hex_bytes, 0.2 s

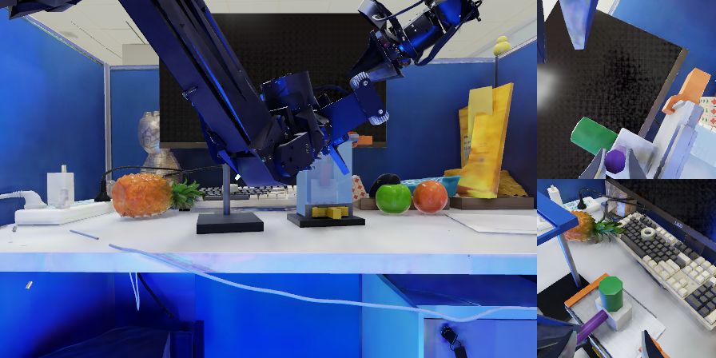R 166 -176 578, -73 42 54, 59 -1 80, 40. L 113 -96 560, 42 -33 84, 50 86 9, 12. Camera 99, 0 2 100, 100 1 0

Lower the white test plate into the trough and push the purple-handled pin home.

7F780E7F78008008008C6800800800800800800FC9
